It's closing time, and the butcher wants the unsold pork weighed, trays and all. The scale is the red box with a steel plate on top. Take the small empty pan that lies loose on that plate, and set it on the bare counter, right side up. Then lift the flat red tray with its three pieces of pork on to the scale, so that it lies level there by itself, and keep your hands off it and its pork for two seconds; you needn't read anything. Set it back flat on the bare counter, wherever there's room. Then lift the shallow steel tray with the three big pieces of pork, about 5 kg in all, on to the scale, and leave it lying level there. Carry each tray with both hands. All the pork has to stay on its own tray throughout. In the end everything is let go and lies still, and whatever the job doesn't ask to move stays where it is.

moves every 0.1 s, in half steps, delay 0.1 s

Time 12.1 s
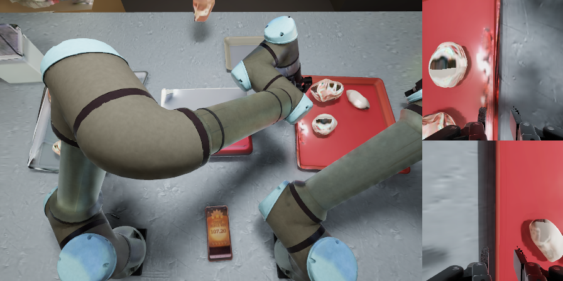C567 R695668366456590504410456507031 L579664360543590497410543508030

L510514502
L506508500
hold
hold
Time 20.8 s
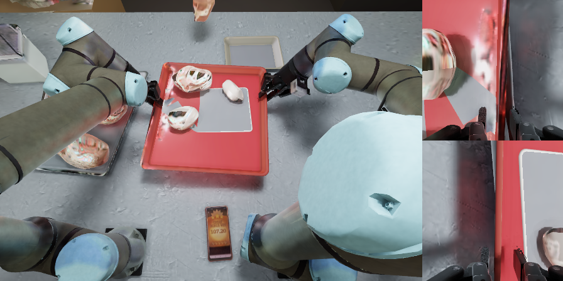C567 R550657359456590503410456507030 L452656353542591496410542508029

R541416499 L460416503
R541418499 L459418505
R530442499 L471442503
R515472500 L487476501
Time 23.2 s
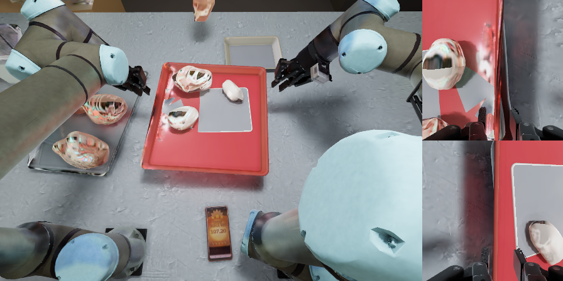C567 R557642359456590504410456507030 L445641353542591496410542508029

R497514501 L504512500
R489534500 L513532499
R480550501 L522548498
R472566500 L529564499
R470568501 L531566497
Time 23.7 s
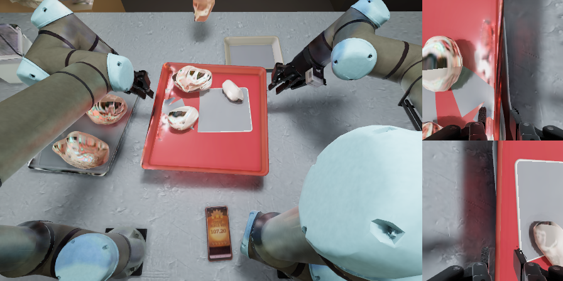C567 R555648359457590504410456507030 L447647353542591497410542508029

R472560500 L527560498
R477548499 L523548496
R484530498499500502490 L513530499500500500490
R490520498499500502490 L510518497500500500490
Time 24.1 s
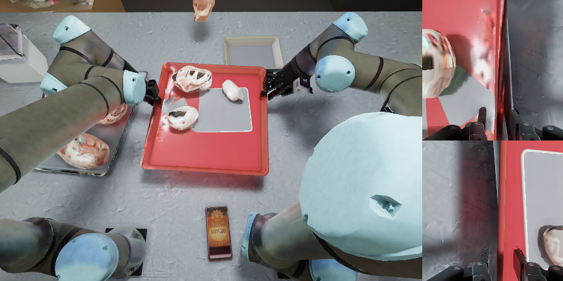C567 R551657360456590504410456507030 L452657353542591497410542508029

R496510499499500502471 L504508500500500500471
R498508499498500499480 L503506499498500499480
R499504497498500499481 L502504501498500499482
R499504497 L500504500498500499495
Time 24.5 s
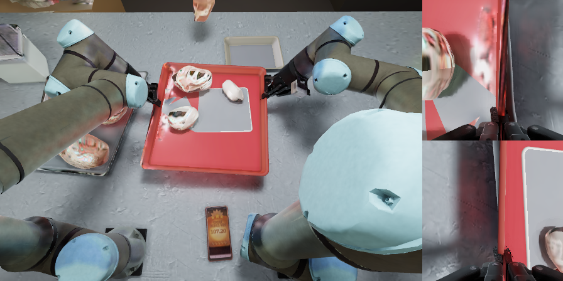C567 R550659360456590504410456507004 L452658353543590497410543508005

R499504497 L500504500499500502495
R499504497 L500504500499500502495
R499504497
R500500500 L500500500
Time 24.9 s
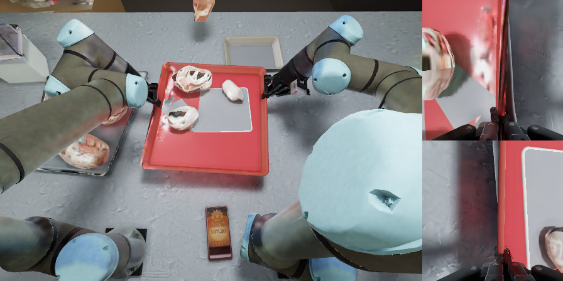C567 R550659360456590504410456507003 L452658353543590497410543508005

L500500500500500500495
hold
hold
hold
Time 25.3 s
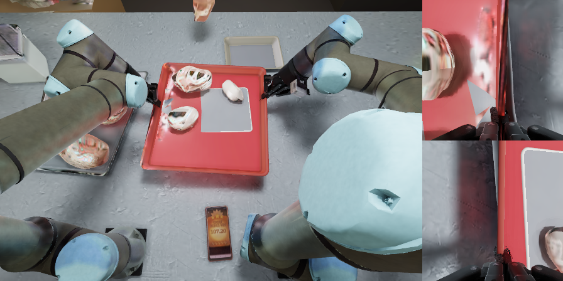C567 R550659360456590503410456507003 L452658352543590496410543508005

hold
R500500500500500500528 L500498500500500500525
R502498501500500500528 L500496500500500500525
R507486499500500500528 L493486501500500500524
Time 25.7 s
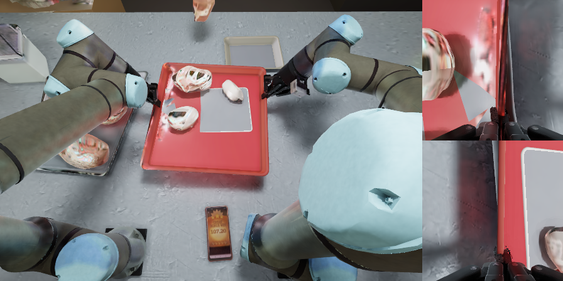C567 R550658360456590503410456507009 L452658352543590496410543508010

R512476498500500500514 L488474502500500500513
R527440496 L471440503
R540414497 L460414503
R542412497 L459414505
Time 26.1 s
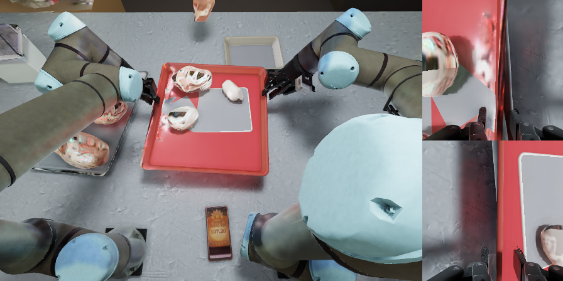C567 R553652359456590503410456507030 L449651353543590496410543507029

R533432498 L469434503
R516466498 L484466502
R507484499 L493484501
hold
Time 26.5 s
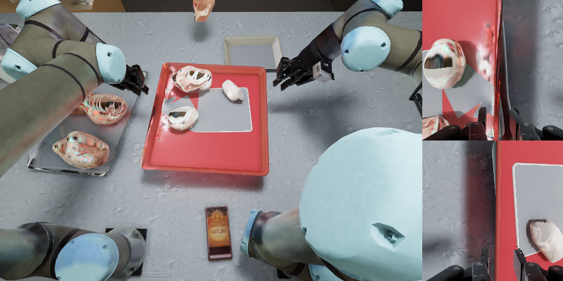C567 R558641359456590503410456507030 L444640353543590496410543508029

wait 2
R496506499 L503508499
R494514500 L506514500
R485534500 L515536500
R477550499 L524552499
R468566500 L531568497
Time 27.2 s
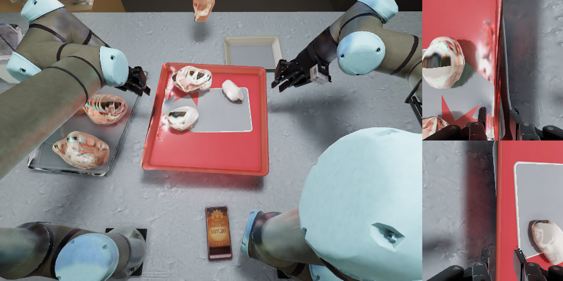C567 R557645359457590504410456507030 L445644353543590497410543508029

R465568501 L534572496
R469562503 L529564497
R474550500 L524552494
R485530500501500503490 L514532497499500502490
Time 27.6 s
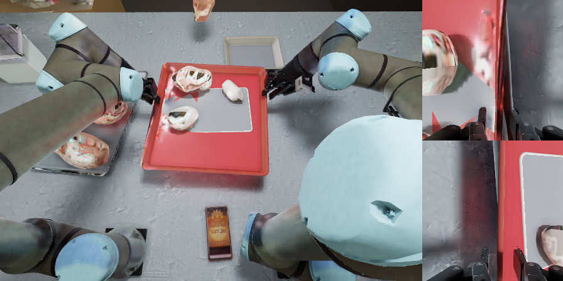C567 R551656359457590504410456507030 L451655353543590497410543508029

R489518500501500503490 L510520497499500502490
R496508500500500500471 L503510499499500502471
R498506499498500499480 L501506498500500500480
R498504499498500499481 L501504498500500500482
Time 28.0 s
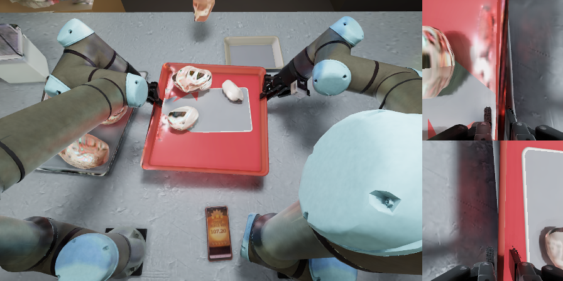C567 R550659359456590504411456507012 L452658353542590497410543508011

L501504498500500500495
L499502497498500499495
L499502497498500499495
hold
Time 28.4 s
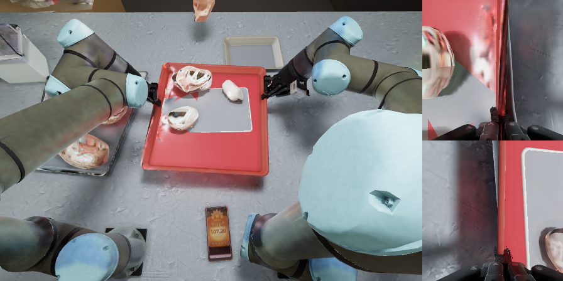C567 R549659359456590504411456507003 L452658353543590497410543508005

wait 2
R500494500 L500496500
R500488500 L500488500
R502472501 L500472500
R501460503 L499458502
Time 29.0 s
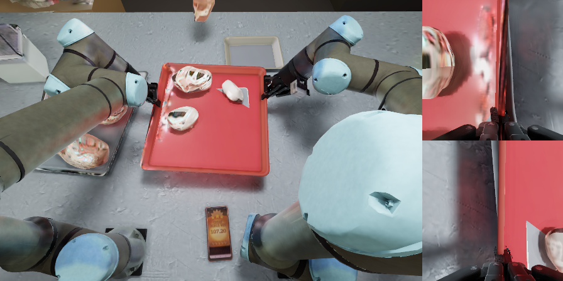C567 R549658359456590503411456507003 L452657352543590496410543507005

R501466503 L501462503
R501482503 L501478503
R501494503 L501490503
R501496503 L501492503
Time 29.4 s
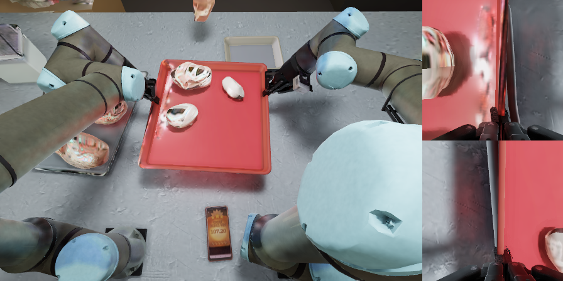C567 R549653359456590503411456507003 L452653352543590496410543507005

R502496501 L501494503
R502496501 L501494503
L501494503
L501494503
L501494503
L500496500
hold
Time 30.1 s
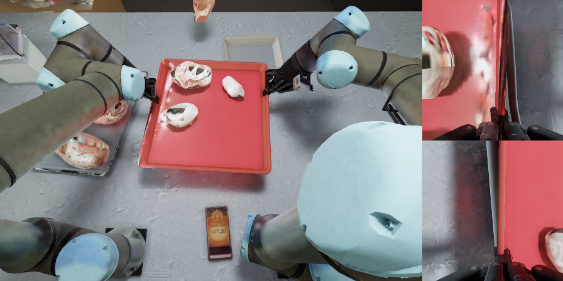C567 R549653359456590503411456507003 L452652353543590496410543507005

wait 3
R506498500 L504500500
R510498502 L509498499
R538498502 L538498502
R562498506 L561498503
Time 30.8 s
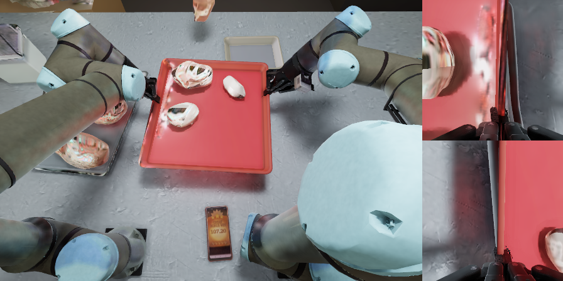C567 R551653359456590503411456507003 L454652353543590496410543507005

R605500506 L603500507
R626502508 L624502507
R648502508 L648502508
R652502507 L652502507
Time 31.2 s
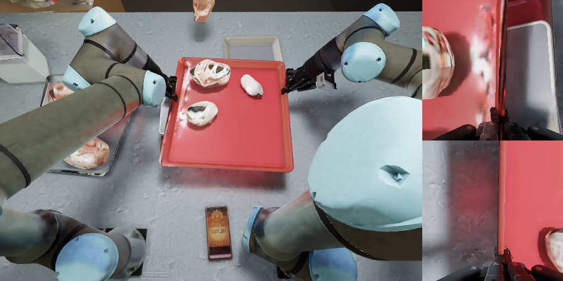C567 R569652360456590504411456507003 L472651354543590496410543507005

R656502509 L656502509
R656502509 L656502509
R656502509 L656502509
R657502507502500501498 L657504507
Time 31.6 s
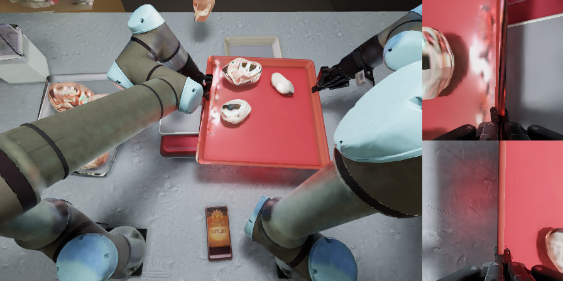C567 R597652362456590504410456507003 L500651355543590496410543507005

R656502509 L656504509502502501495
R656502509 L654504508
R656502509 L656504509
R657502507 L657504507
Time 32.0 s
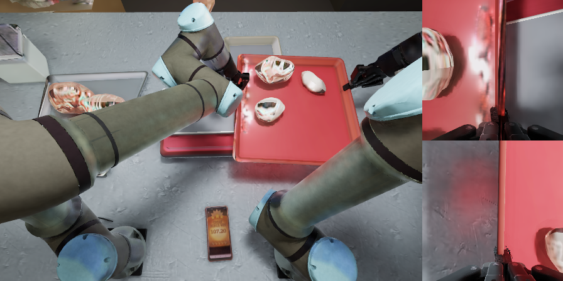C567 R626652364456590504411456506003 L529651357543590497410543508005

R656518509 L657520507
R656534509 L655534506
R648568508 L648568508
R641586507 L641586507
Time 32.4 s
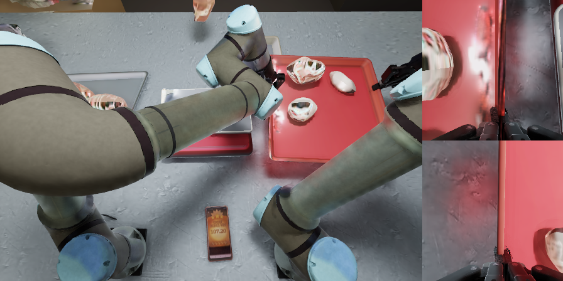C567 R654656365456590504411456506003 L557655358543590497410543508005

R608604505 L608606505
R584604506 L583606503
R542600502 L542600502
R525592503 L523592501
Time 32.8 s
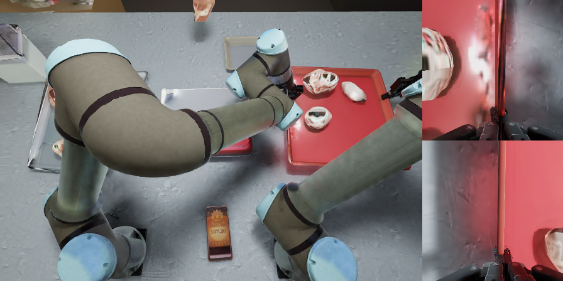C567 R673673366456590504411456507003 L576673359543590497410543508004

R506568500 L504568500
R502550501 L501550498
R498528499 L499528497
R498522499 L499522497
